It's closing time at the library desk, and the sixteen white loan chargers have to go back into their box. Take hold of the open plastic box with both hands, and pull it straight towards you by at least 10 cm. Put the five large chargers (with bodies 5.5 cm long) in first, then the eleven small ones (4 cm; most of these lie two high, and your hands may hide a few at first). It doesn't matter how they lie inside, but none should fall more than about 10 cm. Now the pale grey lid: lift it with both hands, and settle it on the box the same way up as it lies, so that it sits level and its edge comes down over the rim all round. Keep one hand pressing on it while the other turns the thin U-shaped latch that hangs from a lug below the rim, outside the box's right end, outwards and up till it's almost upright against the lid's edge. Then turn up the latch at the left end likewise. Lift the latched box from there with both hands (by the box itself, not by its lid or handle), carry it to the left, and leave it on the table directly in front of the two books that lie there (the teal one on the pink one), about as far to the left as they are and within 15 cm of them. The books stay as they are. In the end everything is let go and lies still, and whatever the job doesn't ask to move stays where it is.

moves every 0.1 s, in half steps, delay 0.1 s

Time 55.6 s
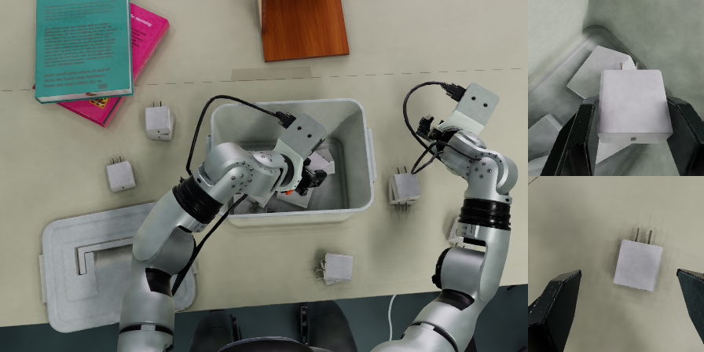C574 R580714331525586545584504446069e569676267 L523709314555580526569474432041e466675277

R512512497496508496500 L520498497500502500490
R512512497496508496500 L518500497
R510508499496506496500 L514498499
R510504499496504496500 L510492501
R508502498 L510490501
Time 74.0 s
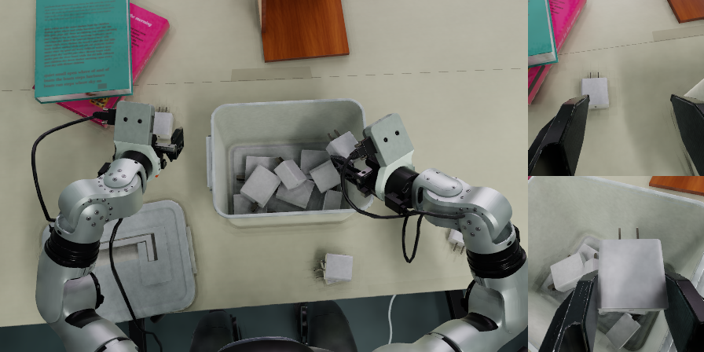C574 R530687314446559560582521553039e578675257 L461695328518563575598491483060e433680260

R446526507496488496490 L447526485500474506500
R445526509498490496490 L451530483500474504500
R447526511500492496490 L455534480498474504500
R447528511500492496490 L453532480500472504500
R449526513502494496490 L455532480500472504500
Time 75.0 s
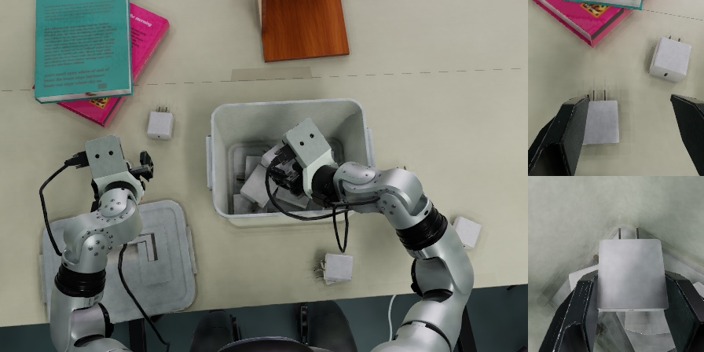C574 R505705316442567546574521564039e563684268 L442710320485566574597495525060e434694250

R475498513 L483516487500488504500
R481496513 L487516487500490504500
R480496509 L489516489498492504500
R478494509506500502490 L489520487498492504500
R479492511506500502490 L489518489498492504500
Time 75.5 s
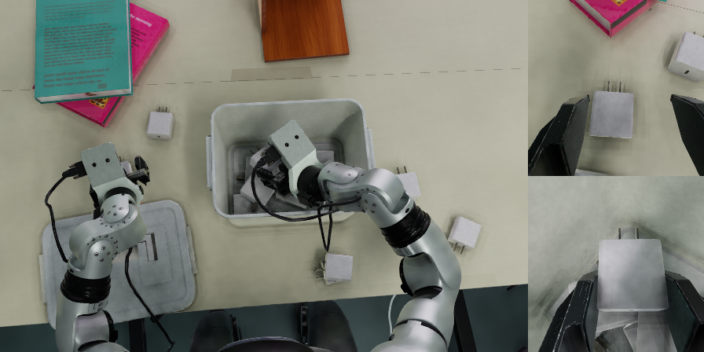C574 R501709316442567546574520565039e559685269 L440713318478565572594495534060e435696248

R481492511 L491520488498492504500
R482494509 L491518490498494504500
R480496507 L491518488496494504500
R486490509 L495514490496498504500
R490486509 L496512492
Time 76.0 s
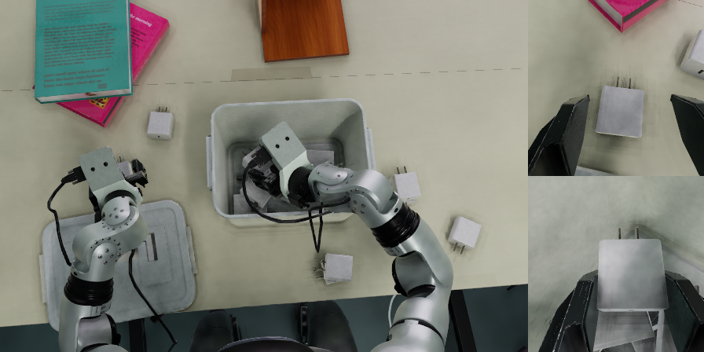C574 R498711317442568546574520565039e557686270 L438715317474565571592495539060e436697247

R494482510506500504490 L496512492
R492480508506500504490 L496512492
R492482506504498504490 L496510492
R492482506 L496510492
R494484506 L498506494
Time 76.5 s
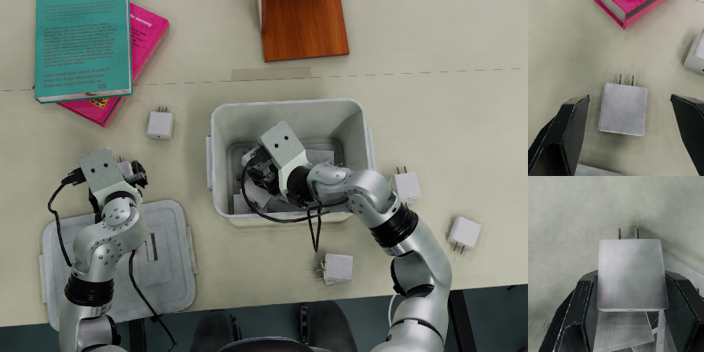C574 R498711317442567547574519565039e557686270 L437716317473566570592496539060e436698246

R496492504 L500504496
R498496502
R498496502
hold
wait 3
R500500500500500500518 L498510502500512500500
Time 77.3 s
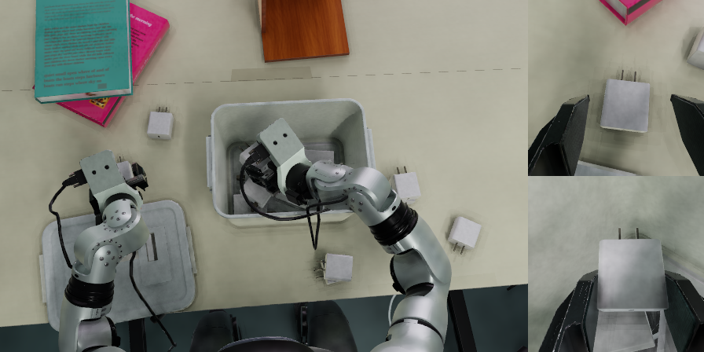C574 R497710318441566547573519565039e557686271 L437717316473566570592497539060e435698245

R500500500500500500518 L498520506500526500500
R520486497502502500513 L496528506500532500500
R540472494 L498532508500532500500
R557460489504506502500 L497538510500520500496
R563456487506508502500 L495540512502508500500
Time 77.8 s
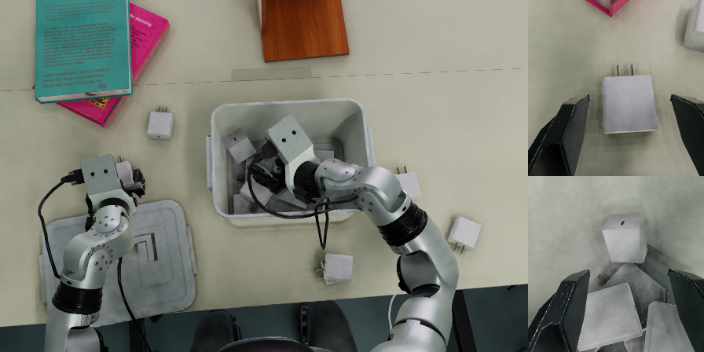C574 R500706319441564549574519565056e559685270 L437721317485566573597497522060e432696242

R555456489508508504500 L497538510
R555456489510510505500 L496522506500498500470
R559456491512516505500 L496508504500498500470
R567452491514518505500 L498502502500498498483
R546464492512512503500 L500502502500500498487
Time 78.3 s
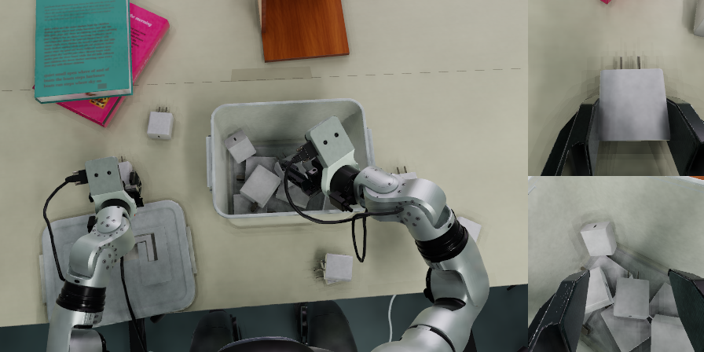C574 R513697317444559558579517559056e568683265 L437727318487566574598498518040e432696241

R544468494512514503500 L498502502500500498487
R550472495512518503500 L498502502500500498487
R562474495512522501500 L506480502500502500490
R562474495512522501500e520506465 L512458503498504500490
R560482495510520499500e516508469 L530436510502512498490
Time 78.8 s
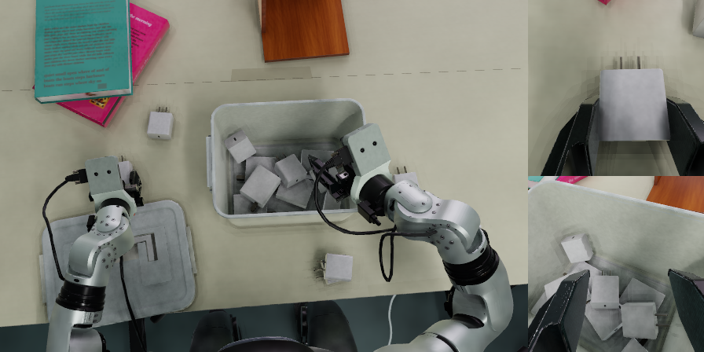C574 R526688316452551571586513549056e575682257 L437726318488567574598498518040e432696242

R558490493508520496500 L543424516506518498490
R548498494504516494500 L541438512504518498490
R544500494502516494500 L546442510506520498490
R544502494502514496500 L550440511506522498490
R546506492500516496500 L557432515508526498490
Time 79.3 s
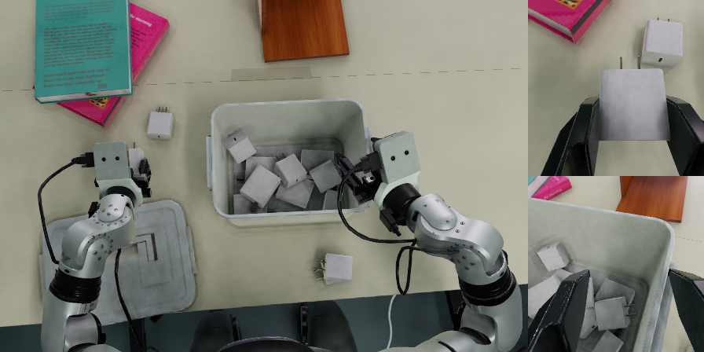C574 R536685315461546580592510538056e578683251 L446713321498565576600497505040e432692248

R534506496500510496500 L540452510506518500490
R534508494500512494500 L540456506508518500490
R538512492498514494500 L550452505510520501490
R547516490498516494500 L562436509512526499490
R534512494498510494500 L544456506508518498490
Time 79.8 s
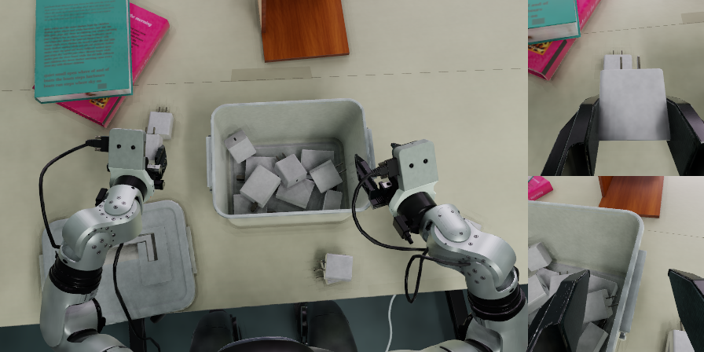C574 R543685314469546583595509530056e579684246 L456702323510560579599498489040e432689253

R534514492498510494500 L546460502508518498490
R539518490496512494500 L556454503510520497490
R545522486496516494500 L570440504514526497490
R530518492496510496500 L546460502508518496490
R539522488494512494500 L550464499508518496490
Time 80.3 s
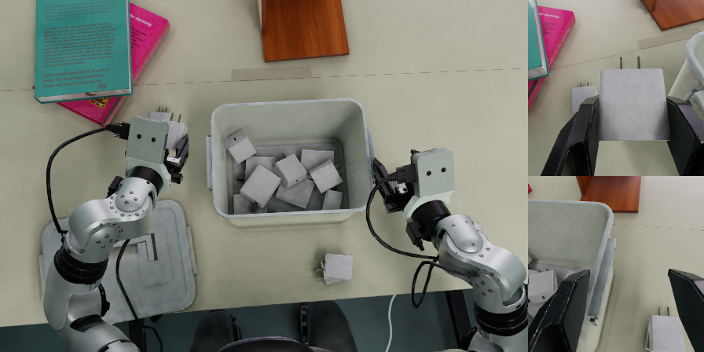C574 R550687312476546586597508522056e580685241 L467692324522554581597498475040e434685259

R549528484492516494500 L562460497508522496490
R543526484494514494500 L550466499506518498490
R541524484494514494505 L546476496504516498490
R549530480492518494505 L552482497502516498490
R557540475490522494500 L564484495502518498490
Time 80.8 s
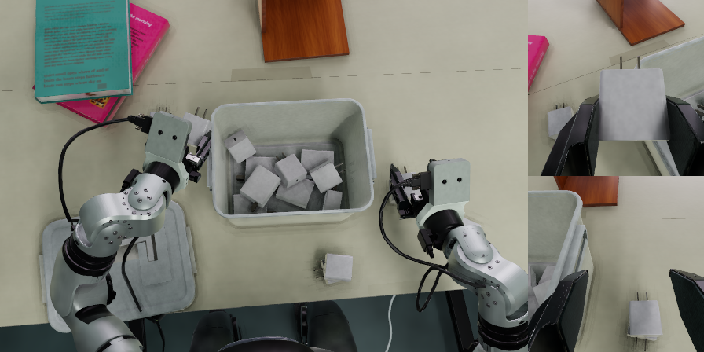C574 R558690309485548587599507513059e580687236 L478686324534550580593498462040e437683263

R557540473490522494500 L566492493498518500490
R558542471490520494500 L564506493494516502490
R556542469490520494500 L564516493492516504490
R554544469490522494500 L560524493490512503490
R552540469490522494500 L556528495490510505490
